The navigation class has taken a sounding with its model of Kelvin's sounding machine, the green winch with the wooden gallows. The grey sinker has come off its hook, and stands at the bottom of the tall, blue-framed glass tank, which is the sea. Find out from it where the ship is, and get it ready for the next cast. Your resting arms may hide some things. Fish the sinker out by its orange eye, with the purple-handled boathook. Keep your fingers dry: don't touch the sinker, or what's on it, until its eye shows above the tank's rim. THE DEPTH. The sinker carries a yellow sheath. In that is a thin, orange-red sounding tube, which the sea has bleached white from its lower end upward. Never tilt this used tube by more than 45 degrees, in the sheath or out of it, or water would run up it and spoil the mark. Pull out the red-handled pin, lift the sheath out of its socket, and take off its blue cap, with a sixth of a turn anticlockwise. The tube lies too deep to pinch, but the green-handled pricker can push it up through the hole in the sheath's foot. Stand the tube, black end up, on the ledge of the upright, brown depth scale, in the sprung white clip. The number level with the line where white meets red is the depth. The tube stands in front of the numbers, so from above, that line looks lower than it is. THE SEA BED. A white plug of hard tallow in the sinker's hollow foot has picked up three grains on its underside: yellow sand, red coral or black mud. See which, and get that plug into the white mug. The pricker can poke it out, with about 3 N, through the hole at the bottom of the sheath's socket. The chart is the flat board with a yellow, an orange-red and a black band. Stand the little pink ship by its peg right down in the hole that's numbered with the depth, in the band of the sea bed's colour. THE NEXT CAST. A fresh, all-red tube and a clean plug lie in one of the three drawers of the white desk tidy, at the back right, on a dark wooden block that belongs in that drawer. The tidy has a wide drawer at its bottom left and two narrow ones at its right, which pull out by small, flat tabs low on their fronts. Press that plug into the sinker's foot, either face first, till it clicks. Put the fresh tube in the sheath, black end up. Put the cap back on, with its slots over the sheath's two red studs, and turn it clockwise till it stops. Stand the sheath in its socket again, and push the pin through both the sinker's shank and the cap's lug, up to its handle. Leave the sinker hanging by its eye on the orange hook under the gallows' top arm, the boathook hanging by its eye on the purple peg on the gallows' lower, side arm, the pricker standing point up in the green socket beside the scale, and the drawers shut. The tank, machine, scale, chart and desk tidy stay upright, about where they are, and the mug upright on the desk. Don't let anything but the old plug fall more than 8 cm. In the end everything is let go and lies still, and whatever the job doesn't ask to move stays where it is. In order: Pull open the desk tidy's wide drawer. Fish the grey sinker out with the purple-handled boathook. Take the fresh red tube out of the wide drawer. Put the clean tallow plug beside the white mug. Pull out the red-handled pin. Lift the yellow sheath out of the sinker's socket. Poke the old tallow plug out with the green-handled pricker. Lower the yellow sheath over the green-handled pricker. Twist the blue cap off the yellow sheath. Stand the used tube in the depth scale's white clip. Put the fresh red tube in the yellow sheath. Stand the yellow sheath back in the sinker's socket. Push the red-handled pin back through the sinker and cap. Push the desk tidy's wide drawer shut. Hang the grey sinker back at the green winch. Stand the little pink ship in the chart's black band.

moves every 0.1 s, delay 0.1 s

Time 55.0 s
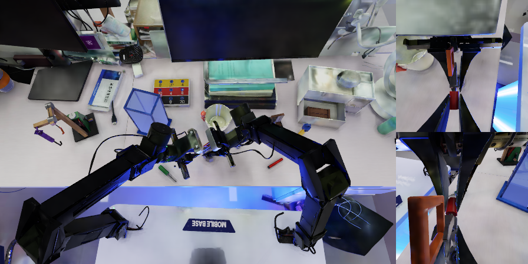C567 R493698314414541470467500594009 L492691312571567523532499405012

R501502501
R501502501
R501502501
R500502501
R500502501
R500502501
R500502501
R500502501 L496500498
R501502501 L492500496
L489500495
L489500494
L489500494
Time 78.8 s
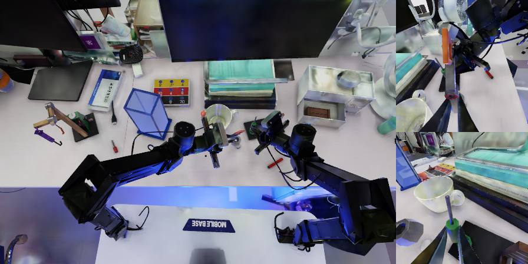C567 R541701341436532570574504567016 L523687323591531527526507404009

R505514504508503500490 L505520503491497500491
R502507502503501500490 L501513500497499500491
R502501501 L500505500
R502495502503501501490
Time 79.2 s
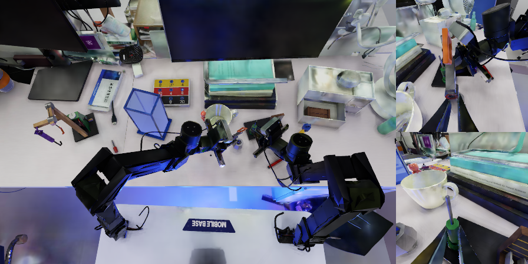C567 R542705342437529573576501565016 L524691324590533527529501404009

R501496502
R501497501 L500502499
R501498501 L500502499
R501498501
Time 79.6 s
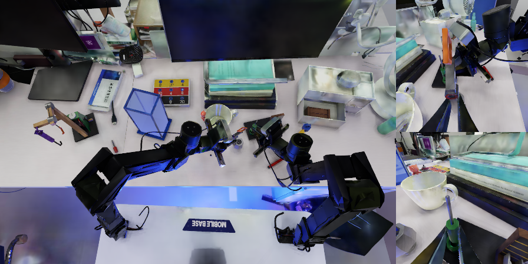C567 R542705342437528573576500565016 L524691324590533527529500404009

hold
hold
hold
hold
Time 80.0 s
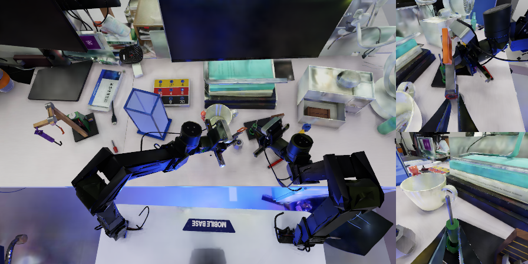C567 R542704342438527574576499565016 L524691324590533527529500404009

hold
R500501498 L500503502
R500503497 L500506503
R500502498 L500507502
L500505501
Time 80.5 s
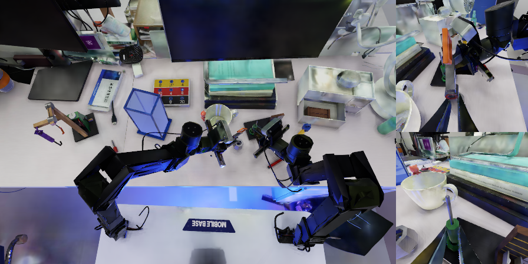C567 R542705341438527574576500565016 L525694324590534527529500404009

R500501500 L500506501
R500503500 L500506501
R500506500 L499507501
R500507500501500500490 L499507501
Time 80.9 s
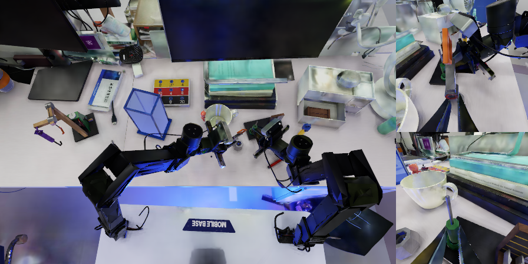C567 R542706341438527574576500565016 L525696325590534527529500404009

R500504500 L499506500
R500503501 L499505500
R499505501 L498504499
R499506500 L498504499
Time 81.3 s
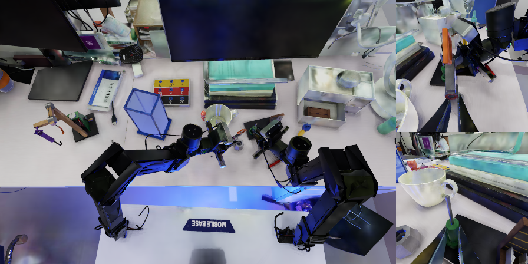C567 R542708341438526574576499564016 L525696325591532527529500404009

R500503501 L498504500
L498504500
L498504499
L498504499
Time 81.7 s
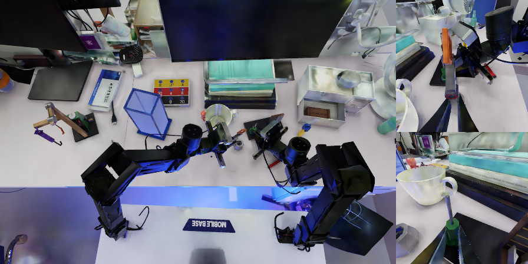C567 R542709341438526574576499564016 L525696325591532527529500404009

L499504499
hold
hold
hold
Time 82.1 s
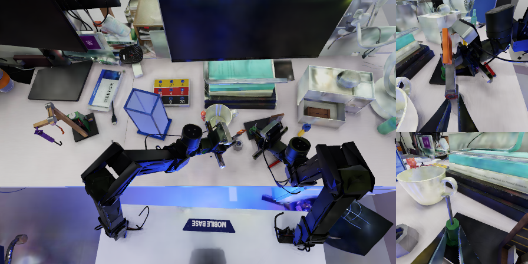C567 R542709341438526574576499565016 L525697325590533527529500404009

R500501500499500499518 L500501500500500500531
R500501500499500499518 L500502500500500500531
R507498491499500500515 L493497497500500500524
R513493483 L486491496501500499505
R519492486501507500500 L484488496
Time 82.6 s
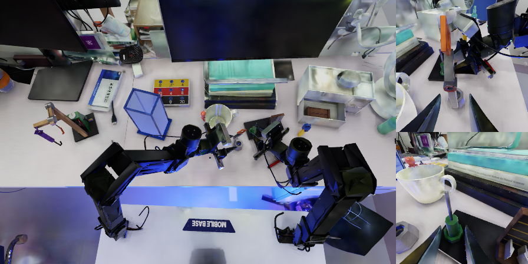C567 R544709340439527574577500563033 L523698324590535527529499404039

R522494492501515500500 L487489496
R531495498501527500500 L493492497
R537495500500534500500 L498494498
R540495500500538501500 L500496499
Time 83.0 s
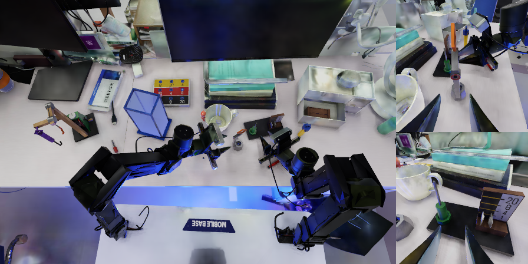C567 R554708336458528586590499544033 L518696323590534528530499405039

R541496498500538501500 L501496499
R542498496499538501500 L501495499
R542499495499538501500 L501495500
R540502493498537501500 L501495500
